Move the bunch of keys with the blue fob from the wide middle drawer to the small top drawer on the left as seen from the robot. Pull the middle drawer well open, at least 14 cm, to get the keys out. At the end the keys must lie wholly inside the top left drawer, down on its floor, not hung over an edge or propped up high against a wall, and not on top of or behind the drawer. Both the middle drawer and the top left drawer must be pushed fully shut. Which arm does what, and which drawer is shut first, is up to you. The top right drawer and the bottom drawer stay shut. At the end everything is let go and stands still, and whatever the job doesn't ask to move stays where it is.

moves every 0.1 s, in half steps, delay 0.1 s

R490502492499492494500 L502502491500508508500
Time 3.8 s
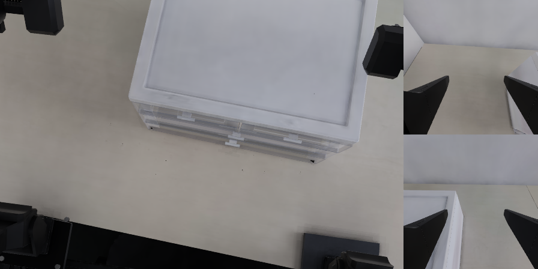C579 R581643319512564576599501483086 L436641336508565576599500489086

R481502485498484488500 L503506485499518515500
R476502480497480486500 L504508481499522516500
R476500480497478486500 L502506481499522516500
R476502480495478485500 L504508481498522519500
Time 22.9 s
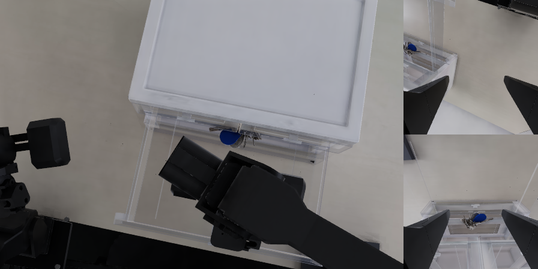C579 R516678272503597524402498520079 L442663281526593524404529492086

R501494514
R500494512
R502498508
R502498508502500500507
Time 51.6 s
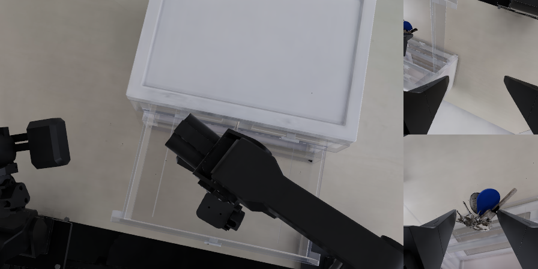C579 R517694275505599512413499549059 L442663281526593524404528492086

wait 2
R498494498
R500488498
R498478498 L506504491500502502500
R499472494 L513508481499506504500
R499468494 L518508476497506507500
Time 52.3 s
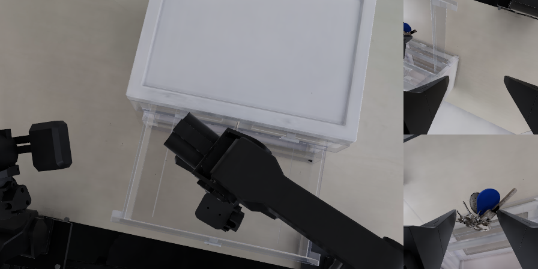C579 R516692274505599511413499549059 L443664280526594524404528494086

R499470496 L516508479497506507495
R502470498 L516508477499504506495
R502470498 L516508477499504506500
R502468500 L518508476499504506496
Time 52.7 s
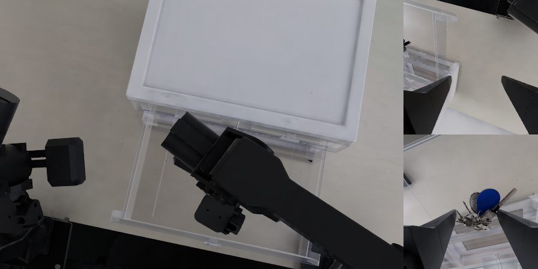C579 R516686274505599511413499549054 L446665276522595522403523498080

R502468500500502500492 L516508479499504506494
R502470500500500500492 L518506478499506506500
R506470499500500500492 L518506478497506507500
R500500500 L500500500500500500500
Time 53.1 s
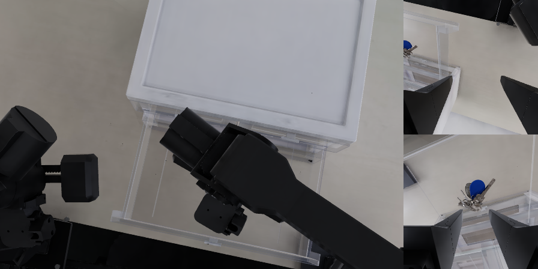C579 R517680274505599511413499549041 L450666271519596521402519501076

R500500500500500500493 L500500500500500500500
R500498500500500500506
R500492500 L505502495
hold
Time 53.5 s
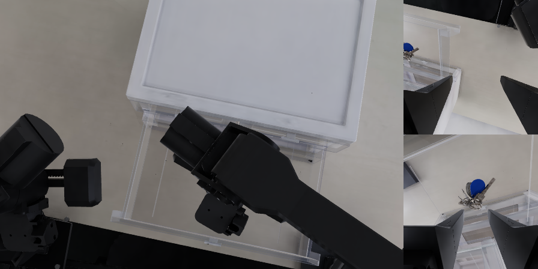C579 R517679273505599511413499549036 L450666270519596521402519501075

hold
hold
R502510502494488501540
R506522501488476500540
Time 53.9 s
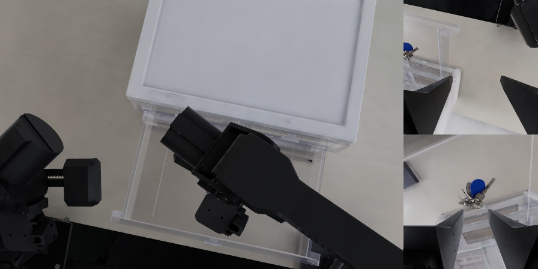C579 R517679274505599511413499549043 L450666271519596521402519501075

R506524501486476501537
R504522501490482500515
R504522499492488502505
R502520500494488501500
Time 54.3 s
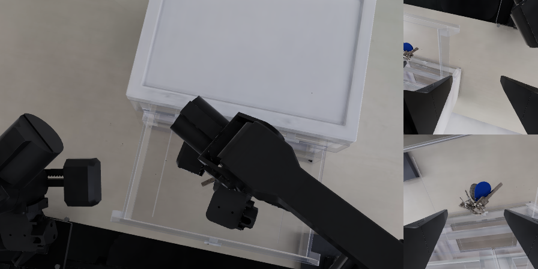C579 R518684274503600503407502536086 L450666271519596521402519501075

R502520500494488499500
R500516502496494501500
R500516500
R500514500
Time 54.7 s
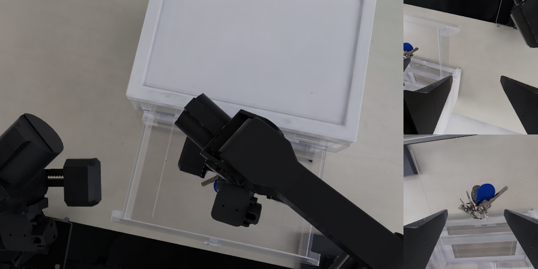C579 R518687274502600500405502530086 L450666271519596521402519501075

R500512500
R500512500
R500510500
R500508500
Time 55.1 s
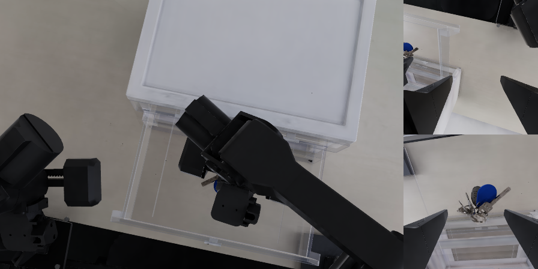C579 R518690274502600500405502530086 L450666271519596521402519501075

R500508500
R500510502
R500510500
R500510500
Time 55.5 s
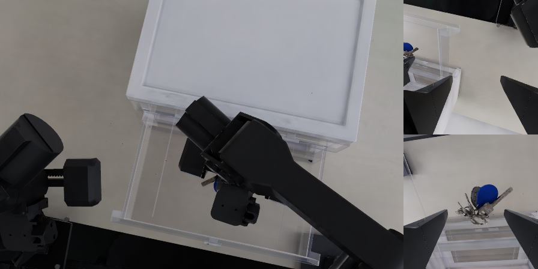C579 R518691274502600500405502530086 L450666271519596521402519501075

R500510500
R500510500
R500510500
R500510500
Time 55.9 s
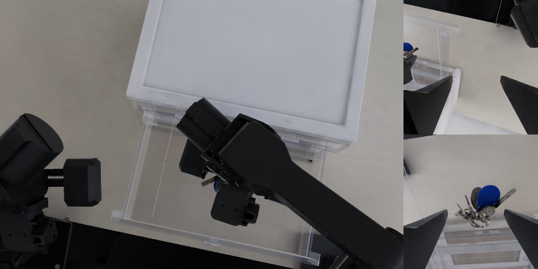C579 R518693274502600500405502530086 L450666271519596521402519501075

R500506500
hold
hold
hold
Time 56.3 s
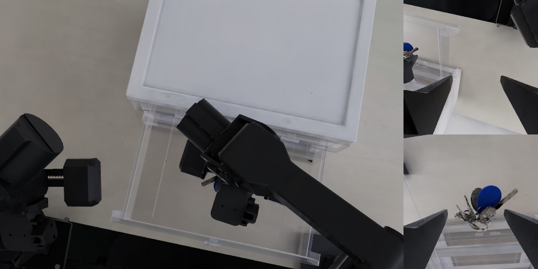C579 R518694274502600500405502530086 L450666271519596521402519501075

R500500502500500500495
R500502502500500498495
R500500502500500500491
R502500500500500500491
R500500500500500500495
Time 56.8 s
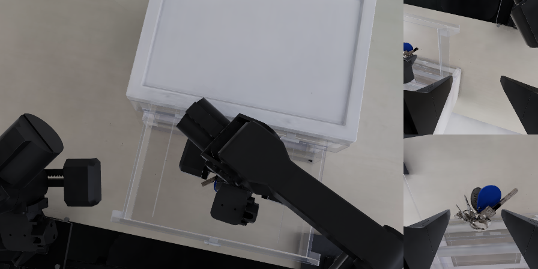C579 R518694274502600499405502530071 L450666271519596521402519501075

R502502500500500498491
R500500500500500500491
R498500500500500500491
R500500500500500500491
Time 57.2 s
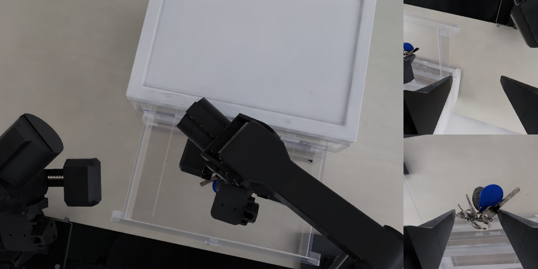C579 R518694274502600499405502530062 L450666271519596521402519501075

R500500500502500500495
R500502500500500500491
R500502500500500500495
R500500500500500500495
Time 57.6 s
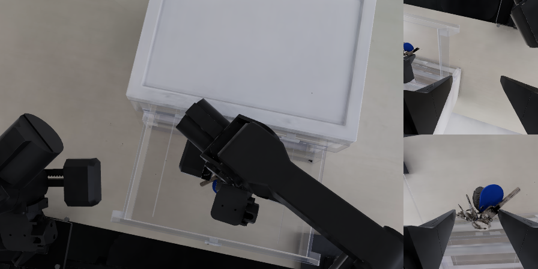C579 R518694274502600500405502530061 L450666271519596521402519501075

R500500500500500500495
R500500500500500500506
hold
hold
hold
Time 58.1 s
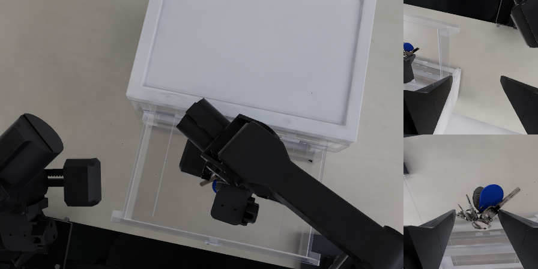C579 R518694274502600500405502530062 L450666271519596521402519501075

hold
R500490500
R500478498
R500482498
R500492500
hold
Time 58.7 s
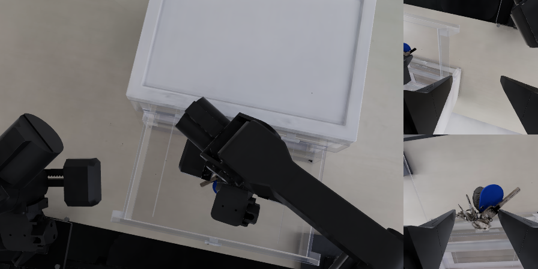C579 R518692274502600499405502530062 L450666271519596521402519501075

hold
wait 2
R500488500
R502476498
R502470498
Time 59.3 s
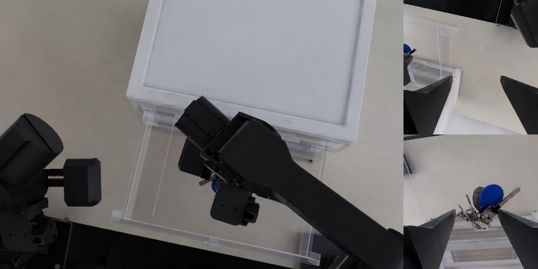C579 R518690274502600500405502530062 L450666271519596521402519501075

R502470500 L506504491498502502495
R502470500 L513506481499504504495
R502470500 L516508479499504506500
R502470500 L516508479500504508496
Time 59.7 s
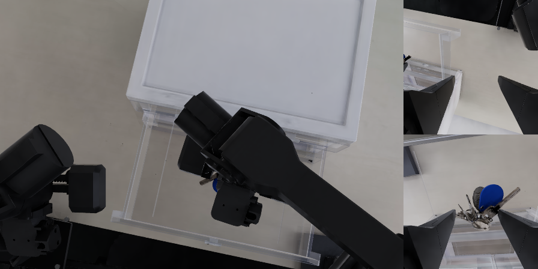C579 R518684274502600500405502530062 L452667268517596520402517504068

R504470497 L518508476499504506500
R504470499 L518508476499506506500
R506470499 L518508478499506506500
R508470498 L516508479498504509500
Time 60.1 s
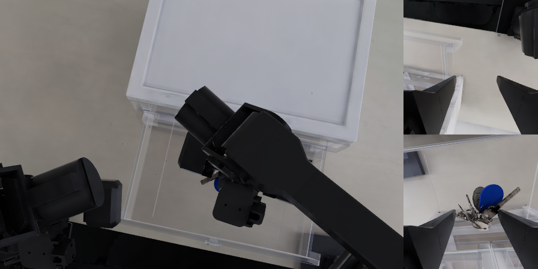C579 R519678274502600500405502530062 L455669264512598519401511507064

R510472498 L516510479498504509500
R514474497 L518508478499504506495
R516476497502498500500 L518506478499506504495
R518476497502496500500 L518506478499506504500
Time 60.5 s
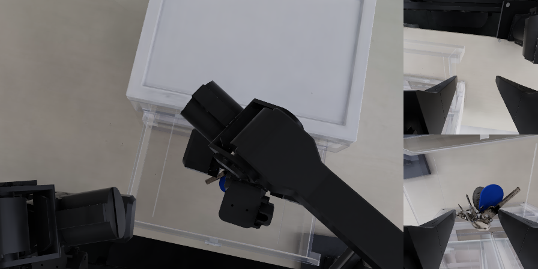C579 R521673273502600500405502530062 L459671259507598517401506510058

R522478498 L518508478499504506500
R524480495502496500500 L518508476499506506500
R522482498504496501500 L518508478499506506500
R524482497505496503500 L519508480499506506495
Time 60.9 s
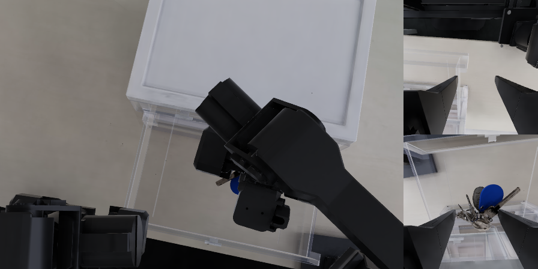C579 R525668273501600501404501528062 L462672255504599517401501514058

R524484497505496503500 L519512482499504506495
R526484495505496505500 L519512480497504507500
R526486495507496505500 L521514482499504506500
R526486497509496504500 L520516486
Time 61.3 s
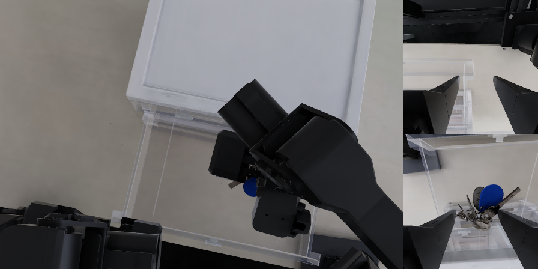C579 R530665272499600505403497525062 L466675251499599516402497517053

R526486497509498504500 L520518488498502502500
R526484495509498504500 L519520490498502502496
R526484497509498504500 L519522492
R526484497509496504500 L519522494
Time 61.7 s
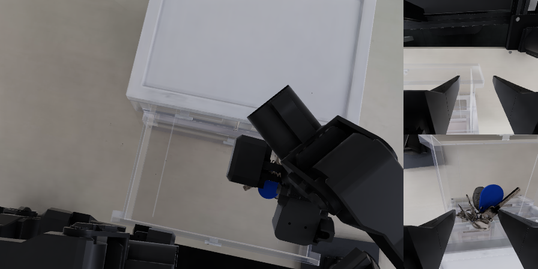C579 R535662271495599511403492523062 L470678249498599516402495519048

R526486495509496504500 L519522494
R524486495509496504500 L517524495
R524484497509498504500 L518524497
R516490499507498503500 L512514498
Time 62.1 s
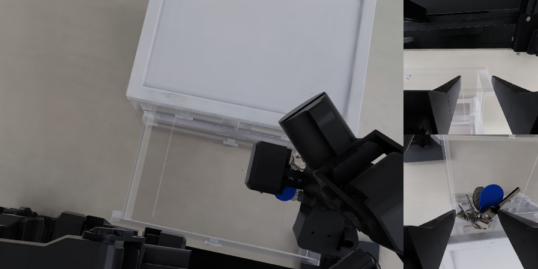C579 R540659271491598518403488520062 L473683248498599516402495519048

R508496498 L512512498
R506498497502498500500 L512516498
R506496499 L514518497
R506496499502500502500 L514516497
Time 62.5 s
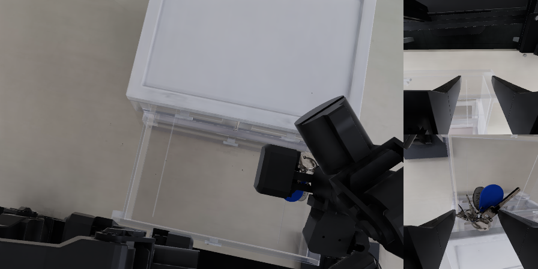C579 R542658270490597520403487518062 L476686248498599516402495519048

R504498499 L507510497
L508508498
L506512499
L508512498
